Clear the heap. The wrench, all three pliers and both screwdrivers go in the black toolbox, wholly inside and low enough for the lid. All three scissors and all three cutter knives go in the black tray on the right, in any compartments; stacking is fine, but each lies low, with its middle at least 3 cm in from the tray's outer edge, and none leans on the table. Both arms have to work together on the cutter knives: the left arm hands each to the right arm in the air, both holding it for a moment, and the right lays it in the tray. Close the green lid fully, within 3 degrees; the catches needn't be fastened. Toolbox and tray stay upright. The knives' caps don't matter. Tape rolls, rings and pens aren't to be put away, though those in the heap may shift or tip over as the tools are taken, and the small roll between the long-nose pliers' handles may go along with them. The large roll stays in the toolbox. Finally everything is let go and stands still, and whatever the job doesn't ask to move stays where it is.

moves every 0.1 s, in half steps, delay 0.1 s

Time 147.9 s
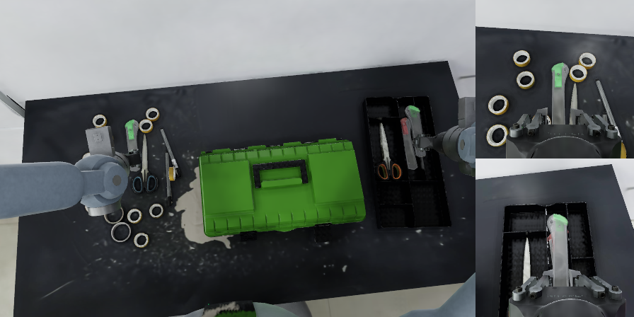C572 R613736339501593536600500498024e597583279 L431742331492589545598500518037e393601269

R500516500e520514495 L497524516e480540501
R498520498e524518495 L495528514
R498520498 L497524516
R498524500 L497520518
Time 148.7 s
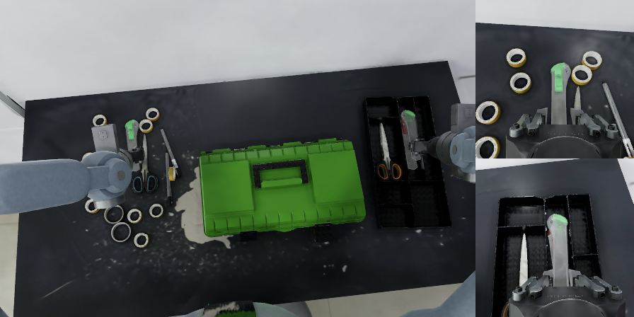C572 R613744339501593536600500497024e600589281 L430751336492589545598500518037e391611271

R500516500500498500514e512514499 L502510508500500500463
R500506500500500500507e510506495 L500502506502500500463
L500498504502500498476
L502500502500500498477
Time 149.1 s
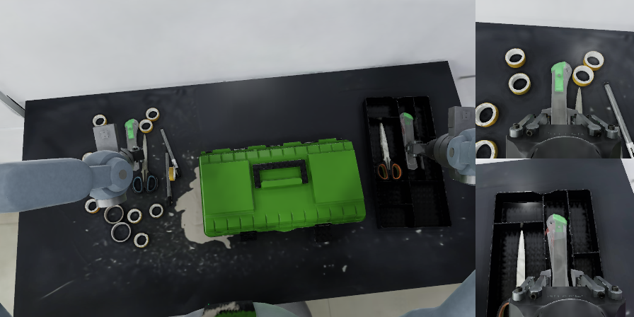C572 R613746339501593536600500497031e602592281 L430752337492588546598500518024e391613272

L500502500500500500477
L500500500500500500477
R498490500 L500490500
R498478498 L500480502
R498472498 L500474502
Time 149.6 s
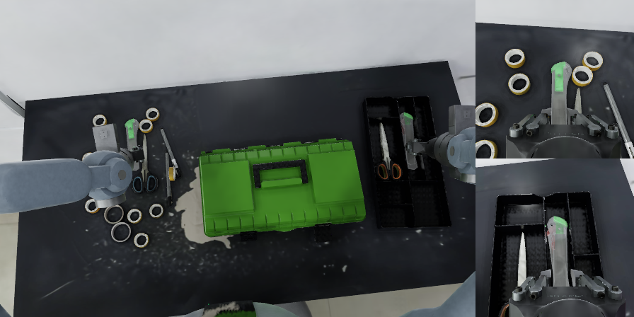C572 R613745339501593536600500497030e602591281 L430751337492588546598500518024e391612271

R496478498 L500478500
R496482498500498500516 L500476500e483496483
R496484496500498500516 L500474500e481496479
R496482496500498500511 L504468502
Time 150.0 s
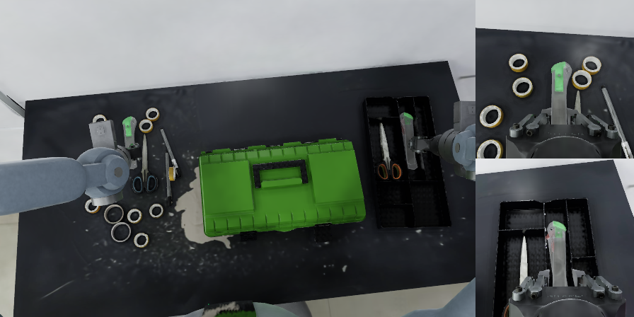C572 R614740339501593536600500497039e601587279 L429747337491589546598500518024e389610269

R496482496 L504468502
R496484496 L502468502
R496490496 L502478502
R498496496 L502486502
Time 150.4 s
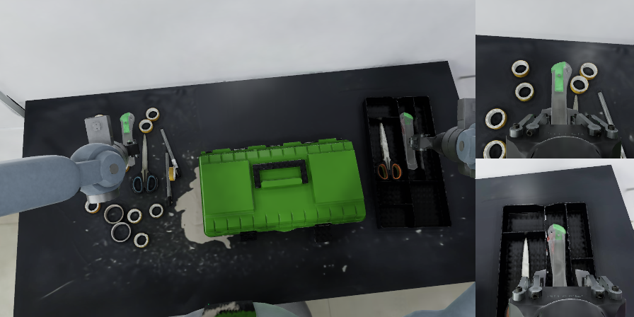C572 R613737339501593537600500498046e600584277 L430741337492588546598500518024e387607266

R498500496 L500490500e489506489
R496502498 L500490500e487506489
R496502498 L502492500
Re508502494 L504492500
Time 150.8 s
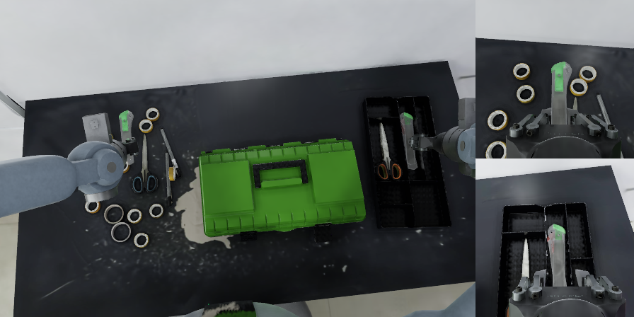C572 R613736339501593537600500498046e601584277 L430739337492588546598500518024e385607264

Re508502494 L502488502
L502488502
L500488502
L500488500e489506489
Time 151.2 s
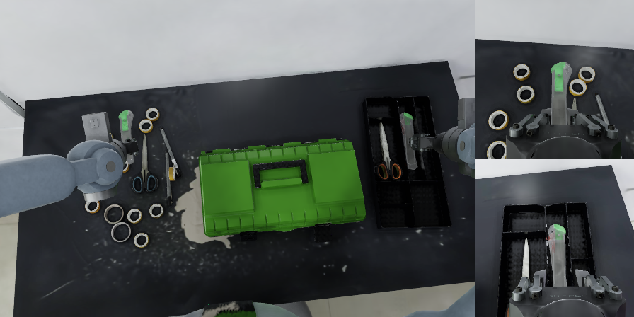C572 R613736339501593537600500498046e601584276 L430737337492588546598500518024e385606263

L502492500e490508491
hold
hold
hold
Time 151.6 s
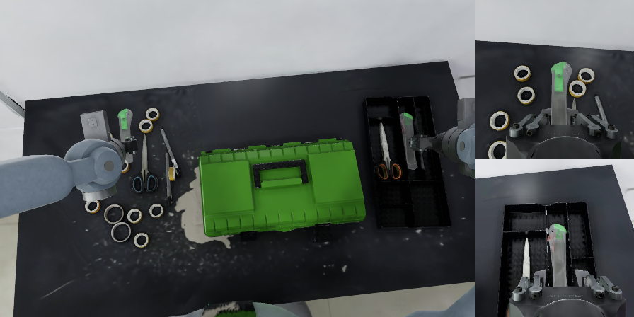C572 R613737339501593536600500498046e601584276 L430736337492588546598500518024e384607262

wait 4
L506500506500502500490e502500502
L521496521504508498490e504504506
L544488544510518497490e507506512
L567482560512528495490e511510517
L588478571514538493490e515514521
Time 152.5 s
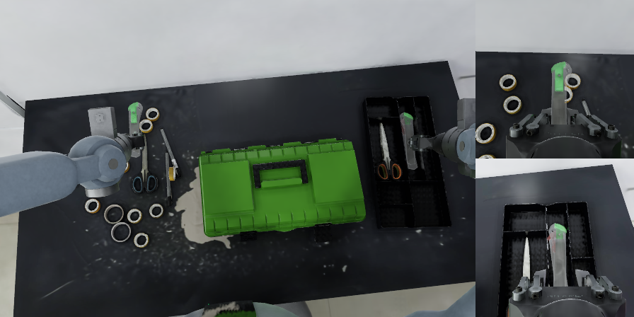C572 R613737339501593536600500498046e601584276 L439734344501586551600496505024e385608265

L604474574517544491490e517518525
L618472569518548493490e520524529
L629470561518552495490e524528531
L638472548514556495490e526532534
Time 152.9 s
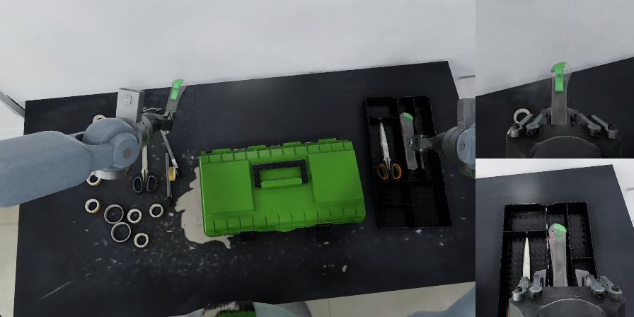C572 R613737339501593536600500498046e601584276 L462729356522579557596493472024e389612270

L634476534512556497490e526536534
L625482521512556499490e528538534
L616490508510556501490e532542532
L600500500506552504490e532544532
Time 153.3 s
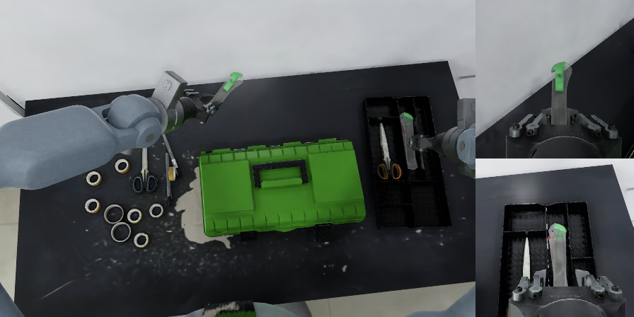C572 R613737339501593536600500498046e601584276 L491725360548574548574496433024e395620277

L585506493504546508490e534546530
L569514492501542510490e535548526
L553520491499538512490e535548524
L535524492499532514490e533548520
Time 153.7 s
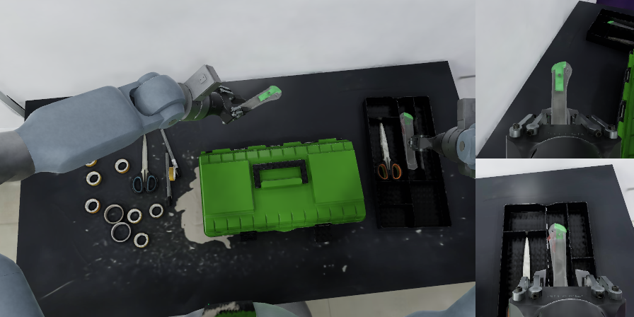C572 R613737339501593536600500498046e601584276 L508727357556577530545501411024e401629282

L522526493497526514490e531546518
L514528495493520514490e531544516
L506526496493516514490e529540512
L500524498493512512490e526534509
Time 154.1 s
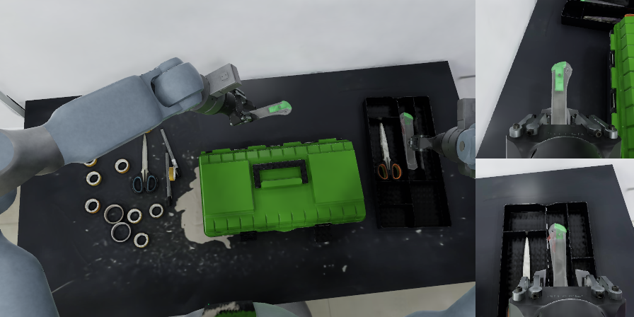C572 R613737339501593536600500498046e601584276 L513733354552584516526503404024e408638286

L496522500493508510490e522530507
L496518500496504508490e518524505
L496514500496502506490e514518503
L498508500e510510503
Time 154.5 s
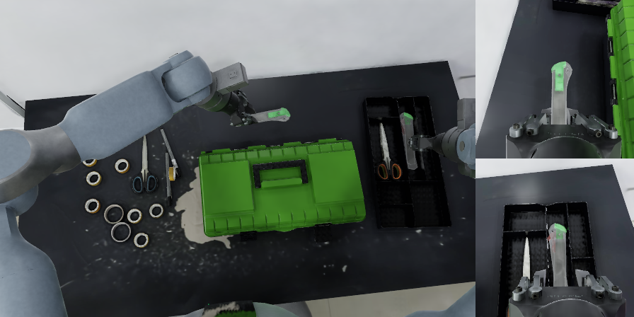C572 R613737339501593536600500498046e601584276 L512737353547588510520500402024e412644287

Le504504502
hold
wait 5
R494498508500498502500e500500502
R472496527504486502500e498504506
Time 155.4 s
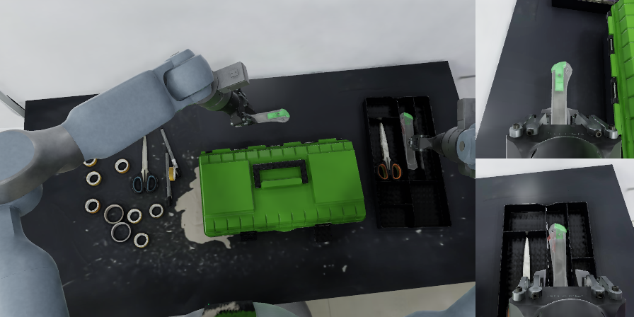C572 R613737339501593536600500498046e601584276 L512738353546588509520500402024e413645287

R445490553508472502500e493508514
R416488571510460505500e487512521
R389482586514448507500e482516527
R367480583514440509500e480520531
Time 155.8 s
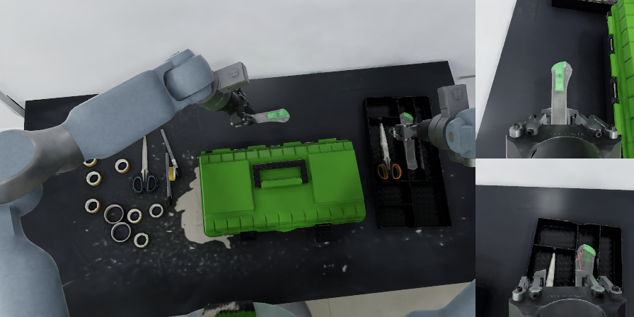C572 R598735349488591540597503523046e600586279 L512738353546588509520500402024e413645287

R350480572512432509500e478524533
R338480559512426507500e478528535
R337482541512424507500e476532537
R343486521508426506500e474534537
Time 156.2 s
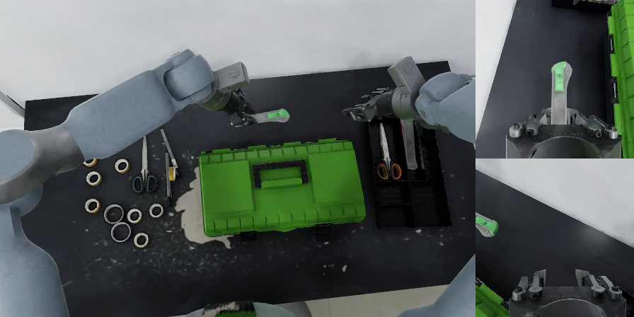C572 R565731361463587533572504569046e596591286 L512738353546588509520500402024e413645287

R360490504506426502500e474538535
R376492495506428500500e476538533
R398496488504434500500e476538531
R419500485504442498500e476536527
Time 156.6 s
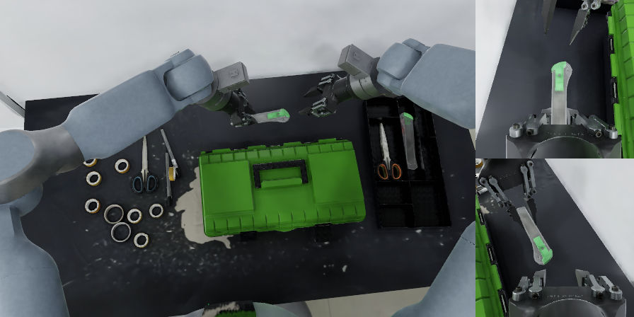C572 R537729360449585511525503597046e591598292 L512738353546588509520500402024e413645287

R441504487504450494500e481534523
R455504487502456494500e483530519
R468504492502466494500e485526517
R482504497502476496500e489520511
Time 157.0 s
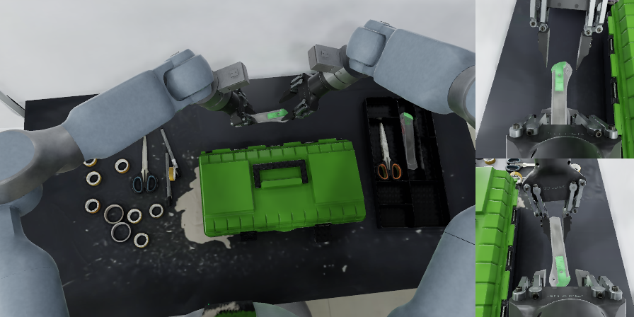C572 R525730356452588493486500599046e587605297 L512738353546588509520500402024e413645287

R488502497500486498500e492512508
R496502502e496506504
hold
hold
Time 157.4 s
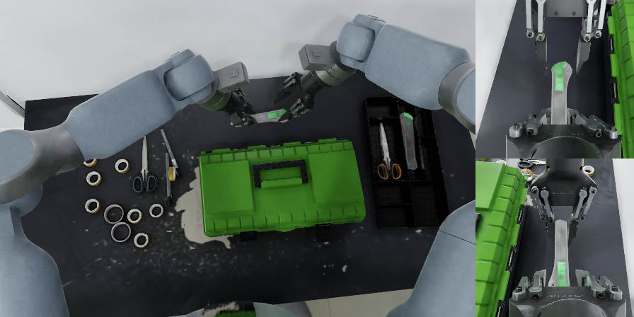C572 R523730355453588490480500598046e586607298 L512738353546588509520500402024e413645287

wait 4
R494512500
R488522499
R486524499 Le508472508
R490514501 Le509462511
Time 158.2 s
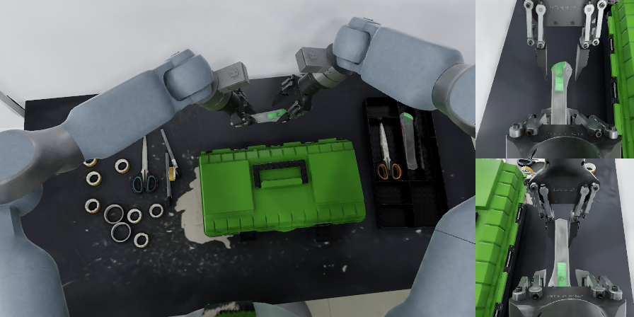C572 R522733355454588490479500598046e585609299 L512738353546588509520499402024e413645287

R492514504 L496498506
R490516501 L498498504
R488516499 L500500502
R490514499 Le512464509
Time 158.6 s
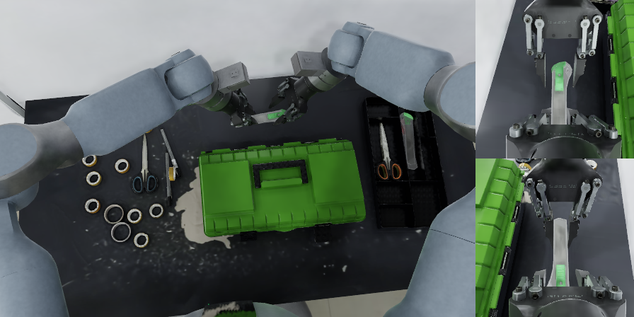C572 R520736355454588490479500598046e583611300 L512738353546588509520499402024e414640289

R494508502500500500460 Le512464509
R498502502500500500460 L494498504
R498498502502500502466
R500498502502500502473
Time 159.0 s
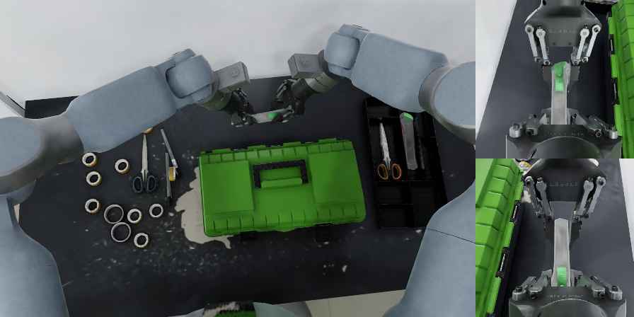C572 R520738355454588490479500598028e582612301 L512738353546588509520500402024e415636289

R500498500500500500473
R500498502500500500473
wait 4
L500500500500500500514
L500500500500500502511
L500500500500500502509
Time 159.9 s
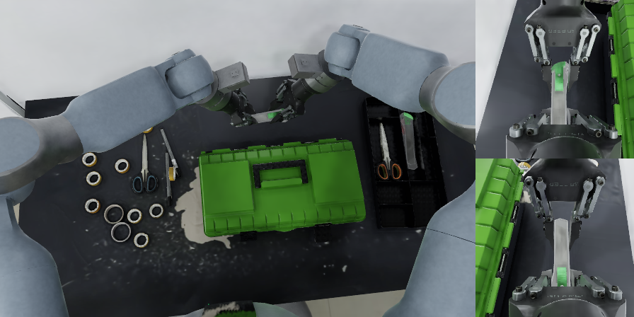C572 R520738355454588490479500598028e582612301 L512738353546588509520500402029e415636289

hold
hold
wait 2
L496494502
L494490500
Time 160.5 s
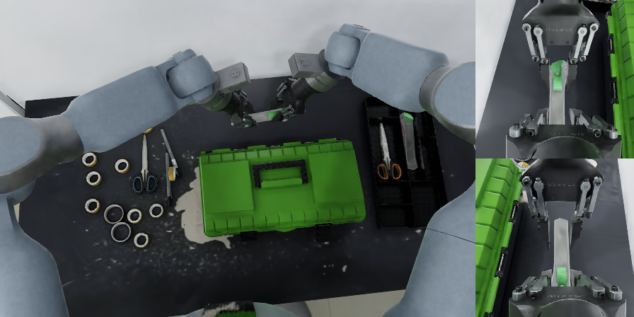C572 R520738355454588490479500598028e582612301 L512738353545589509520500402034e415635289

L492488500
L494488500e500472502
L496488500e504468502
L494492502
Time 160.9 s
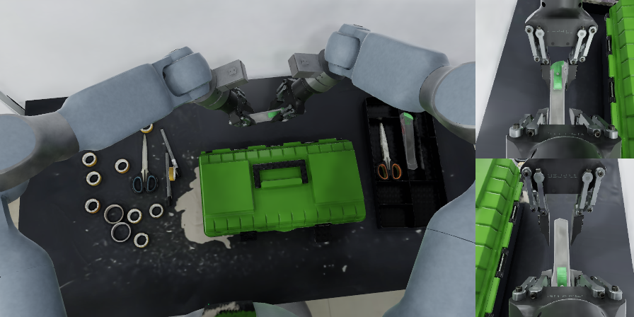C572 R519738355454588490479500598028e582612301 L511735353545589509520499402034e415633289

L498494498
L496494498
L494492500e502476500
L494492500e504472500
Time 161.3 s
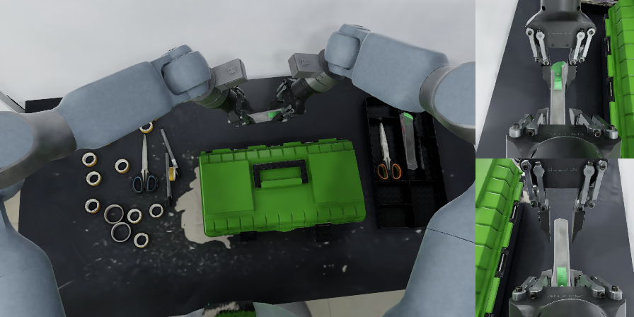C572 R519738355454588490479500598028e582612301 L510734353545589509520500402034e415630289

L496492500
L498492498
L496492498
L494492500
